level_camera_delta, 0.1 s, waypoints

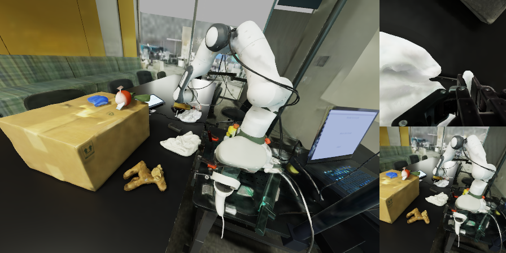R -47 496 989, -14 97 20, -98 -12 -14, 12. Camera 576, 8 52 85, 99 -15 0

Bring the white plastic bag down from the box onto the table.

R483507512503497503533
